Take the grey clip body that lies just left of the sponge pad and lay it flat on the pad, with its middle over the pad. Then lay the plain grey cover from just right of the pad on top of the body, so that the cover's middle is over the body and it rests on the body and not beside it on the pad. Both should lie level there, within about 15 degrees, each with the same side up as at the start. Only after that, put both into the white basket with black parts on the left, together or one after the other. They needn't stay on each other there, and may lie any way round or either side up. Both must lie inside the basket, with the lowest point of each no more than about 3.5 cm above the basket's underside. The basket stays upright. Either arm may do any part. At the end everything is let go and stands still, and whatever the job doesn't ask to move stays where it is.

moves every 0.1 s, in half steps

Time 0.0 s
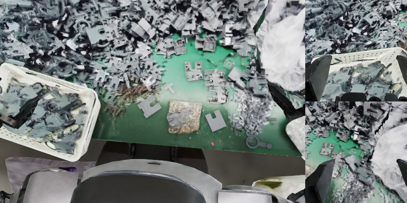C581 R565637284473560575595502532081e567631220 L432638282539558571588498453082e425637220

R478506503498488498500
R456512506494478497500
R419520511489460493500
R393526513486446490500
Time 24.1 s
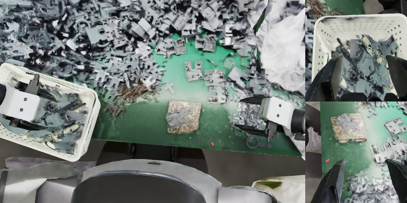C581 R546662269426564523529500596053e571622215 L443653270552583480466499406054e419590243

hold
hold
hold
hold
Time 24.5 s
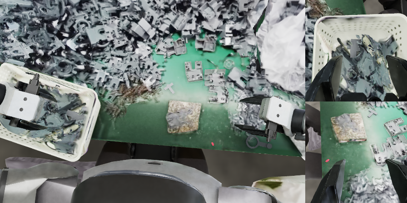C581 R546662269426564523529500596053e571622215 L443653270552583481466499406054e419590243

hold
hold
hold
hold
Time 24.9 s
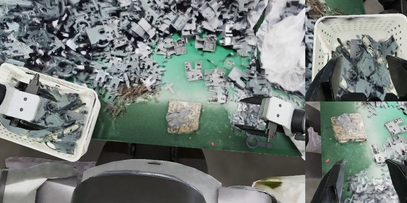C581 R546662269426564523529500596053e571622215 L443653270552583480466499406054e419590243

hold
hold
hold
hold
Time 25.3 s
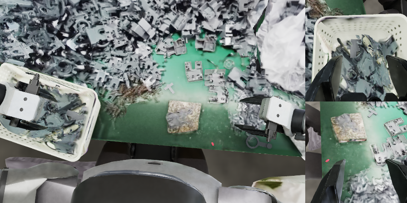C581 R546662269426564523529500596053e571622215 L443653270552583480466499406054e419590243

done
